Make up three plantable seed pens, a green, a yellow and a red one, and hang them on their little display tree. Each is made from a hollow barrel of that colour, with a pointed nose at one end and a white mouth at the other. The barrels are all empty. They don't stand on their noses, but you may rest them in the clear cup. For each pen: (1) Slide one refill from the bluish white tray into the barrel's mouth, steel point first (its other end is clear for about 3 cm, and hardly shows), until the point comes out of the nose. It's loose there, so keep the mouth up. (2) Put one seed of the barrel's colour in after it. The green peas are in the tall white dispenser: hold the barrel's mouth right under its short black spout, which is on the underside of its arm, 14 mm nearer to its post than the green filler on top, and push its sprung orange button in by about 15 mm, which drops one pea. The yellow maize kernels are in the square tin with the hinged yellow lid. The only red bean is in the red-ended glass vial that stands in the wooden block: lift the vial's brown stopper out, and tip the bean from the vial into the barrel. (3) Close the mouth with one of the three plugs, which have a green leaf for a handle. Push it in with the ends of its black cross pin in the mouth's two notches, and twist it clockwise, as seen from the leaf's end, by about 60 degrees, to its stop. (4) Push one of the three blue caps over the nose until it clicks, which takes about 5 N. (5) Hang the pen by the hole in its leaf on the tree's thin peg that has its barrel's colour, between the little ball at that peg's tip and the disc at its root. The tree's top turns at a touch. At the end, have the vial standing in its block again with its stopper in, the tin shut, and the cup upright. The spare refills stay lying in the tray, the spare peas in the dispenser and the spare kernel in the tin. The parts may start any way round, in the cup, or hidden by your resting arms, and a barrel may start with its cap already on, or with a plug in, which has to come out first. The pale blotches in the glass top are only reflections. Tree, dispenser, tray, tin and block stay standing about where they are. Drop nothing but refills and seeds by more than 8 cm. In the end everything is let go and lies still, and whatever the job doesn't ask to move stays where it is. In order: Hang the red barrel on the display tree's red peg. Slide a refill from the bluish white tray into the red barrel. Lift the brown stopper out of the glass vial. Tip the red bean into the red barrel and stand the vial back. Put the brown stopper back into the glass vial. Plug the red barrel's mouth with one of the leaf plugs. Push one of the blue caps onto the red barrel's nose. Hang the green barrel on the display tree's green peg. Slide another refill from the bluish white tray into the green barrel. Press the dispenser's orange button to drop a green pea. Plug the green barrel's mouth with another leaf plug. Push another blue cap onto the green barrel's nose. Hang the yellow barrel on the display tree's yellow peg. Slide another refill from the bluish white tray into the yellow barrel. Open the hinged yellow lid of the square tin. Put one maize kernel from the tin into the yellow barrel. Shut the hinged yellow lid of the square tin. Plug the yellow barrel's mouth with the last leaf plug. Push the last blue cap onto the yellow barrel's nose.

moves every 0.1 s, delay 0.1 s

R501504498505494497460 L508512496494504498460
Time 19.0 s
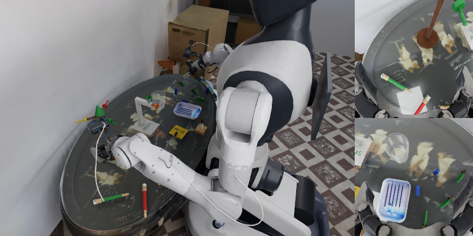C544 R504685539420558516518499598127e601681476 L427676393442557558570497572126e534667332

R502509495510487495460 L515524491487507495460
R503513494512484494460 L519531489484508493460
R503514494511485493460e527490527 L519531490485509494460
R503513494511485493460e529487532 L520531490485510494460
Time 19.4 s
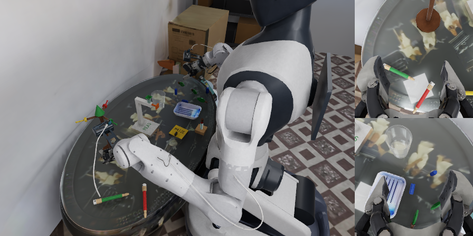C544 R504688537421560510501485599077e605680481 L433685390451570553576504565077e533665328

R504514494511484493460 L520532488484509493466
R504515494511483493460 L519531489485509493482
R503514494511484493472e520482530 L519531489485510493493e487485478
R503513494511484493487e522478534 L519531489485510493500e484482477
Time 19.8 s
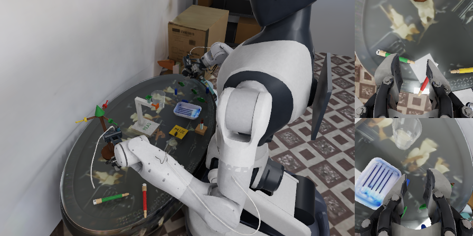C544 R505692535425566503477470593020e613675491 L440697386465584542584508553037e530662323

R505515494511483492500 L520531488485510493500
R504514493510483493500 L521531489486510492500
R503512494510484494500e510479527 L519530489486510492500e481486489
R502511495510483494500e510474531 L519530489486510492500e477483488
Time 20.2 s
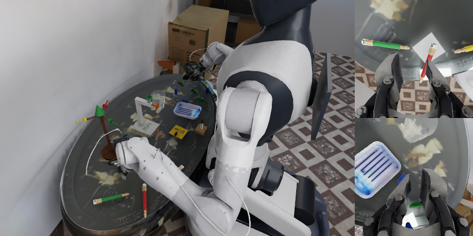C544 R506696533431572496454459579013e618668502 L448710381479594528592509539037e525657318

R505514495510483493500 L519530488486511492500
R504513494509483494500 L520531489486511492500
R503511494509483494500e503466533 L519530489486511492500e479491501
R504512496510483493500e499465532 L516532491489509493500e479491501
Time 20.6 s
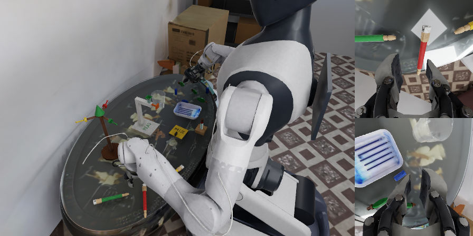C544 R507701530438578491434454559013e621658513 L456722377493599511597504524037e518654316

R504512496510483494500 L512534491490507494500
R502508497506489496500 L509524494494504496500
R502508497505489496500e494479517 L504510499498502498500e490493499
R502509497507485495500e491475520 Le488488494
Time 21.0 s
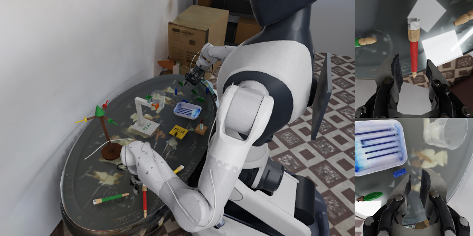C544 R508704528445583488421453539013e619649522 L461732374501600501599499516037e513652318

R504511497509483494500 L499500498
R503510496509482494500
R503510495508482494500e485480514
R503510497508482494500 Le491490496
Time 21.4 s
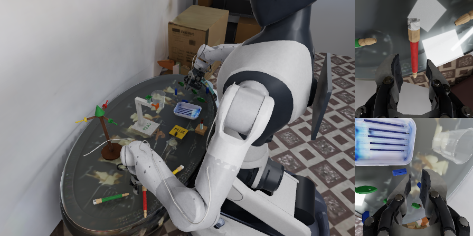C544 R509708526455588486411456512013e615641528 L460732374501600500599499515037e510650316

R503510497508482495500 Le489488495
R503510497508483495500 L499500498
R503510496507483495500
R502510495507482495500
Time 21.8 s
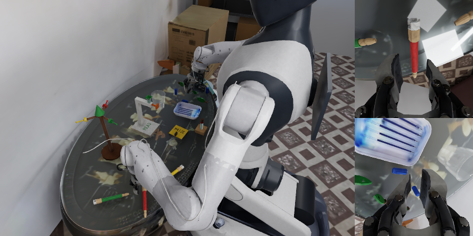C544 R510713525465593486409463484013e609636532 L461732374501600500599499515037e507647315

R501510495507482495500 Le493492497
R501510495506482495500 Le492491497
R501509495506482495500e482492505
R501510495506481495500e482491505
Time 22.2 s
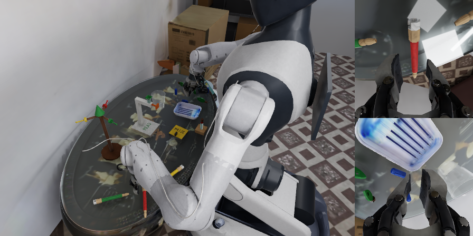C544 R511717523475596487414472457013e603635533 L460732374501600500599499515037e506645314

R502510495506481495500
R502510496506482495500
R502510495506481495500 Le494492498
R502510495505481495500 Le493491498
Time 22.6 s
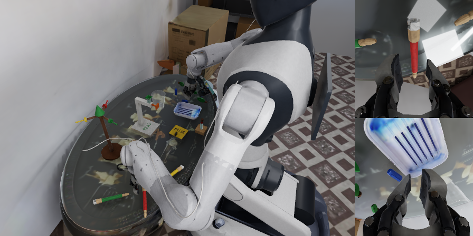C544 R512721521485598490428483433013e596633534 L461732374501600500599499515037e505645314

R502510495505481495500e479488503
R502510496505481495500e478485503
R502510497506481495500
R502510497505481496500
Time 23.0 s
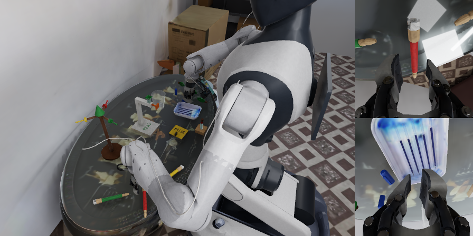C544 R513725518494600495449492414013e588630535 L461732374501600500599499515037e503643314

R502510497503487497500
R502509499502493498500e486491500 Le495493499
R501508500502496499500e486489500 Le494492498
R501507502502496499500
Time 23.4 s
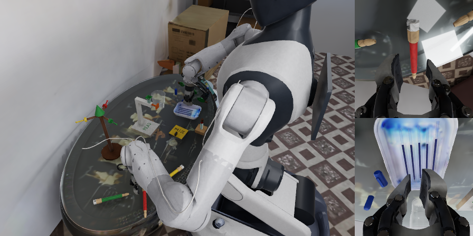C544 R513729517498600498463497407013e582628534 L461732374501600500599499516037e503642314

R501507501501496499500
R500507501501496499500
R500507500501497499500e487492499
R501505500e489491499
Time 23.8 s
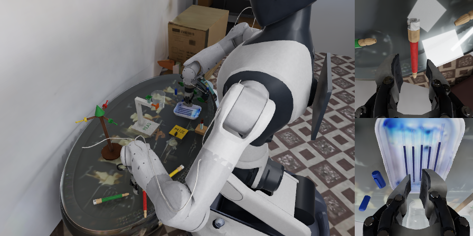C544 R513732517499600499468498405013e579627534 L461732374501600500599499515037e502641314

R501501503
R500500502
hold
hold
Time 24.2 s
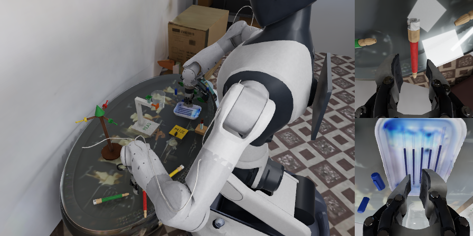C544 R514732517499600500469499405013e577625534 L461732374501600500599499515037e502641314

R499508501 L500509500
R499515502 L500516500
R502517501 L502518500
R502511500e489494498 L502510500
R502509500e486491498 L502508500
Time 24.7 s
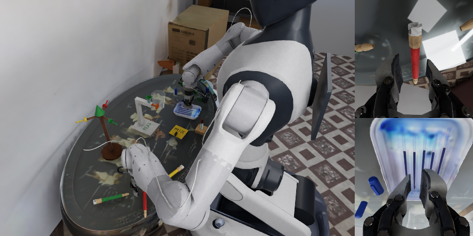C544 R513737517499600499469499405013e575626533 L460737374500600500599500516037e502643315

R500507505 L502509501
R501507504 L502510501500501500500
R500507502 L502509500
R502508501e491497497 L502508500
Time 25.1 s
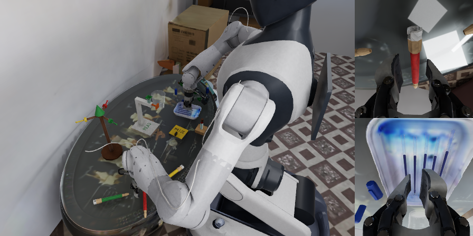C544 R513740518499600500469499405013e572625532 L460740374500600500599500515037e502644316

R501508501e489496497 L502508500
R501507503 L502508500
R500504502 L502506500500501499463
R501502500 L502503501500501499463
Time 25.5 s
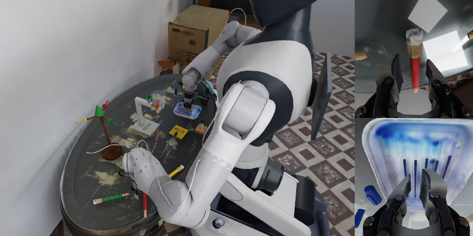C544 R513742518499600500469499405013e569624532 L460743374500600500599500515030e503645317

L501501501500501500476
L500500501500500500485
L501500501500500500485
L501500501500500500485
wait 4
R500501500
R500502500
R500502500
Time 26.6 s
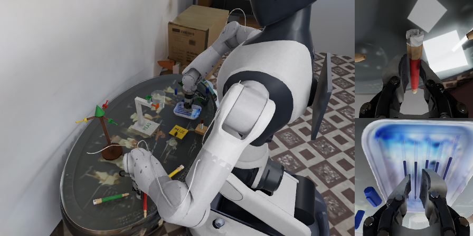C544 R514743518499600500469499405013e569624531 L461743374501600500599499514016e503645317

R500502500
R500502500
R500500500
hold
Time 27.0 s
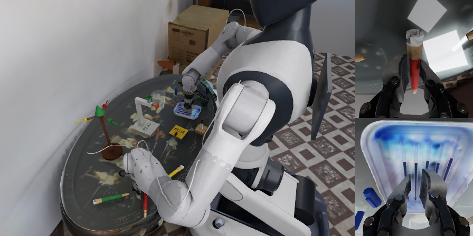C544 R514743518499600500469499405013e569625531 L461744374501600500599499514016e503645317

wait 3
R500500500500501500500
R500500500500501500487
R500500500500501500487
R500500500500500500495
hold
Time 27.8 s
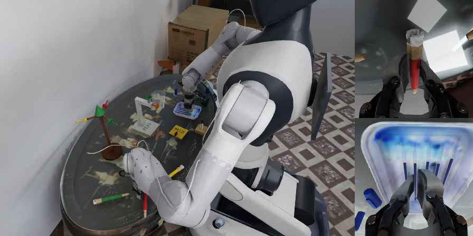C544 R514744518500600500468499405003e569624531 L461744374501600500599499514016e503645317

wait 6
R499477499499501500498 L500479503502500501490
R498454498 L500459505503499502490
R490452490495506501498 L499462514509497506490
R486464481490510502498 L502475523514496508490
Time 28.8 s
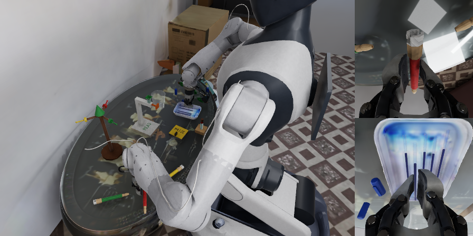C544 R514733517501600497466498406003e572620533 L461734376498600504599501516016e503642313

R491481486493507501498 L506490514509498504490
R490483486492508501498 L504490515509497505490
R488479478488512501498 L503487523514495507490
R489484486492509501498 L504490516510498505490
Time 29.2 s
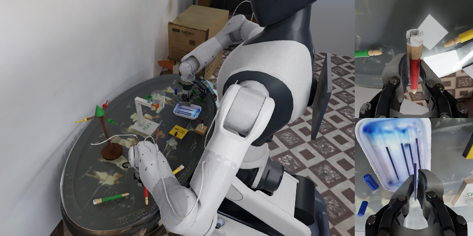C544 R510724510499599484454485412003e574618534 L461728385488597521597507523016e506638308

R491485485492508500498 L505491514510497505490
R489482478488512499498 L503486522514495507490
R485477475486514500498 L507484527516495507490
R485476476486514500498 L506484527517495507490
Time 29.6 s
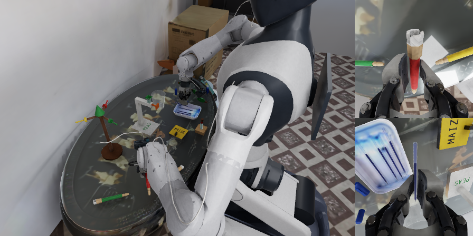C544 R505717501496595470441473424003e575618535 L462722393477590537595512530016e510636305

R485477476485514499498 L507484526517496508490
R485477476485513499498 L507485525517496508490
R485478477486513498498 L508485527517495506490e520512499
R486477477485513498498 L507485527517495506490e521516501
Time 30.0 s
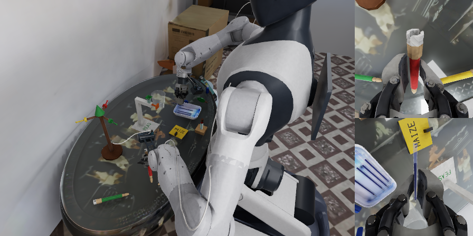C544 R500708491490587451427460444003e577620535 L464715405464575556591515539016e515637303

R486477477485513498498 L506484528518495507490
R486478477485513497498 L506485527518496506490
R486478476485512497498 L507486527518496506490
R486478476485511497498e499501499 L507487526518496506490
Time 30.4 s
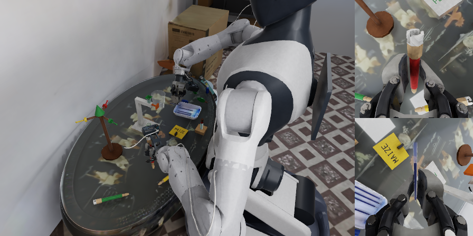C544 R494698480483574436417454469003e577623535 L465707416452553570586513549016e523644305

R486478476484511497498e498500499 L508488527518496505490
R487478476485511497498 L507488526517496506490
R488479476485511496498 L507487527518496506490
R488478474484510496498 L507487527518497505490
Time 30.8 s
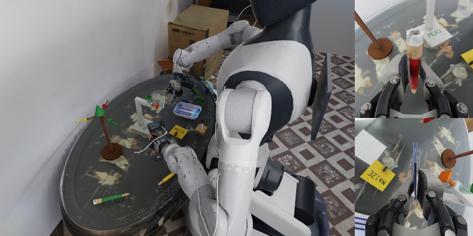C544 R488689471474559424412454494003e577624534 L467700427444528578582508556016e530653311

R488478475484509496498 L506487527518497506490
R487477473483509496498 L505486527518497506490
R487477473483509495498 L504494517510498503490
R488477473483508495498 L501501506
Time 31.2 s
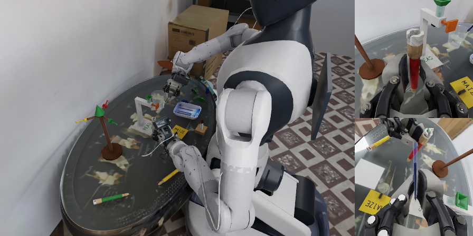C544 R483679461465542416410461518003e577627533 L469694437439503579579500561016e535661320

R488477473483508495498
R488477473483508495498
R488477472483507495498
R489478474484506495498
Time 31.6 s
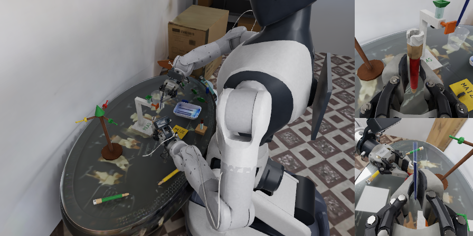C544 R477670451456523413411475538003e575631532 L469694438439502579579500561016e535662321

R494487482490504497498
R495489485492503498498
R494488486491503497498
R495488485491502498498
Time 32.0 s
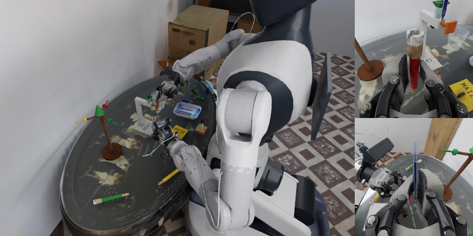C544 R473664444451512414413487547003e573633530 L469694438439502579579500561016e535662321

R496491488493502498498
R498493491495501498498
R498497492496501499498
R498501493496501499498
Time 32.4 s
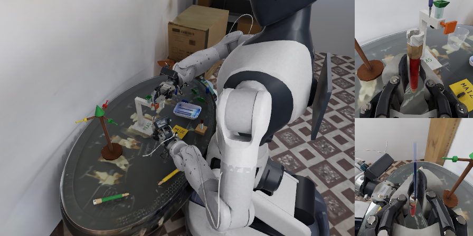C544 R472661440449505414414493551003e571635529 L469694438439502579579500561016e535662321

R498503493496501499498
R497504494496502499498
R497504494496502498498
R498504495497501498498
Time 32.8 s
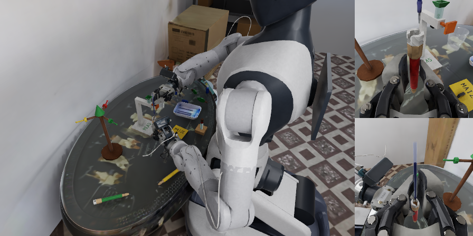C544 R471662438447501415415497553003e570637528 L469694438439502579579500561016e535662321

R499502497
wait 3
R499500500
R499500502
hold
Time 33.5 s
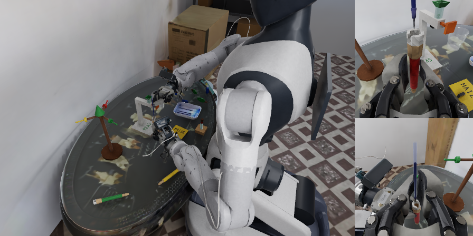C544 R470662437446501416416499554003e570639527 L469694438439502579579500561016e535662321

hold
R499506500
R499513500
R500518499
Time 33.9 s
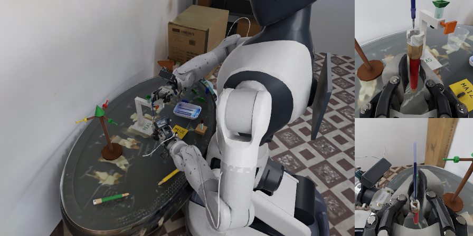C544 R469663437446500416416499554003e569639527 L469694438439502579579500561016e535662321

R501516499
R500513499
R501508499
R501507499
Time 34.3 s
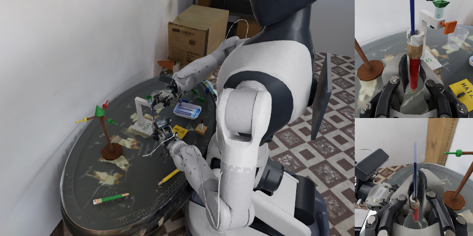C544 R469669437446500416416499554003e569641525 L469694438439502579579500561016e535662321

R501507499
R500508499
R500508499
R501508499
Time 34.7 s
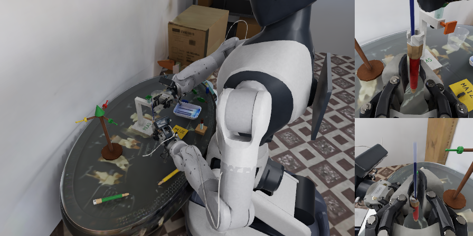C544 R469671437446500416416499554003e568642525 L469694438439502579579500561016e535662321

R501506499500500500523
R501503499500499500523
R500501499500499500517
hold
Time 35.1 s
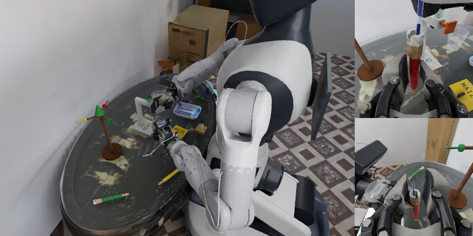C544 R469673437446500416416499554023e568642524 L469694438439502579579500561016e535662321

hold
hold
hold
hold
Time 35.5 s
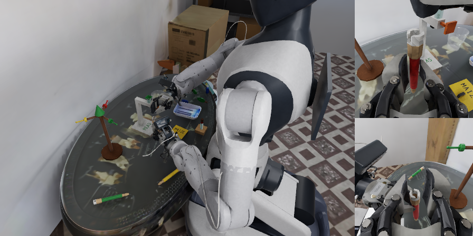C544 R469673437447500415415499553024e568642524 L469694438439502579579500561016e535662321

hold
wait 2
R510499511500501500521 L507501500496504499490
R520498523500502500521 L514503500492508497490
R523498528501503499513 L517503499491509497490
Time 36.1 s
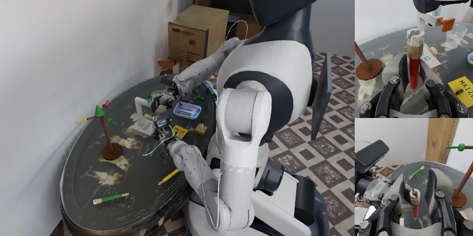C544 R472672440446500416416499554037e571642525 L470695438442506581581501558016e534661320

R526506521501504498500 L517503499491509497490
R528514515501506498500 L517503499491509497490
R531520513501508497500 L516502499492509498490
R522514507500505498500e526504503 L510501499495505499490
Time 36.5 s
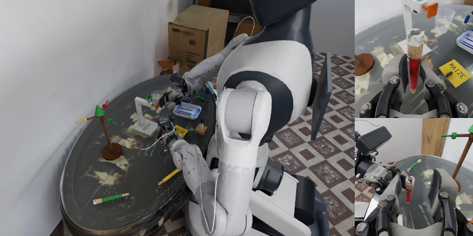C544 R481675449440503420420499560044e583639530 L477697438453520586588503547016e531656314

R522513507500504498500e525503501 L510502499494505498490
R524515511501507498500 L514503499492508497490
R529520514501508498500 L516502499492509498490
R522514507500505498500 L509500500495506499490
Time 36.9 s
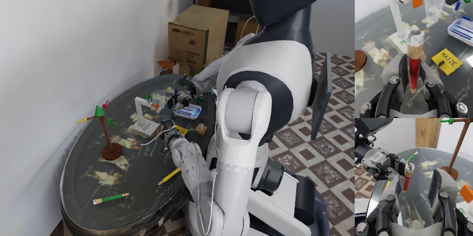C544 R490682453433505426426500567044e593639532 L482699438462530588592504538016e528653312

R522515507500505497500 L510501500495506498490
R525516510501507498500 L513503499493507498490
R531522513501508497500 L516503499492509498490
R522514507501505498500 L510501500494506498490
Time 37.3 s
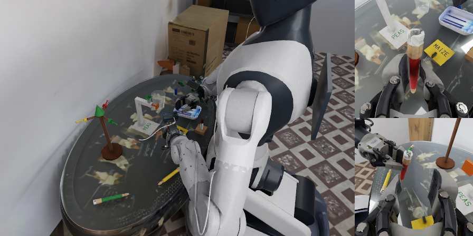C544 R499688457427508432432500573044e602638532 L487700438472539588596504529016e524651310

R522514507501505498500 L509501499494506498490
R525516511501506498500 L514502499493508498490
R531522513501507496500 L515502499492509498490
R521514508500505497500 L510501500495506498490
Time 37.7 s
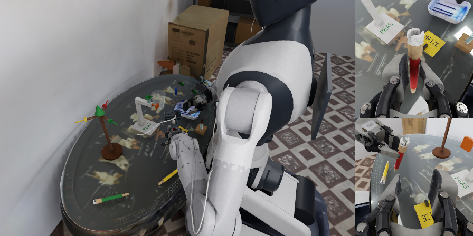C544 R508694462422510439438500579044e608636532 L493701438483548586598503518016e521649310

R522514507500505498500 L509501499495506499490
R525516511501507499500 L513504498493508498490
R532523513501508497500 L515502499492509497490
R522516508501505497500 L509501500495505498490
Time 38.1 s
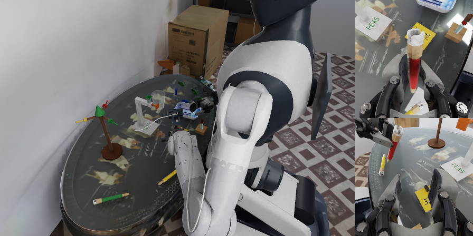C544 R517700466417512446446500584044e613634532 L498703437494556582600500508016e518649310

R522516509501505497500 L502499500
R525517512501507498500
R532523514501508496500
R522517509501506497500
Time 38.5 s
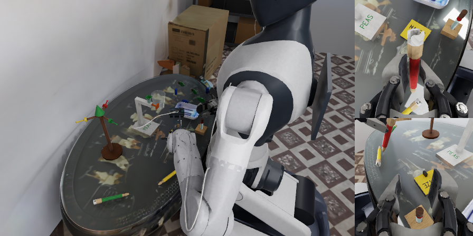C544 R526706470413515454453500588044e617633531 L499703438497558581600499505016e517649311

R520515509501505498500
R521514510501506498500
R522517509501506497500
R518513507501504498500
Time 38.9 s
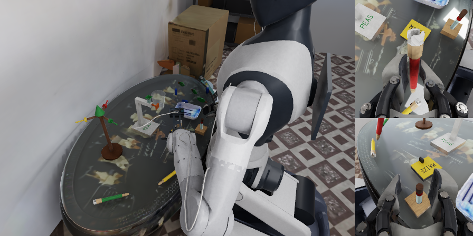C544 R534711474410517461461500592044e619633530 L499703438497559581600499505016e517649311

R515511506501503498500e507502497
R511508504500503499500e506502497
R506508504501503499500
R502508504501503499500
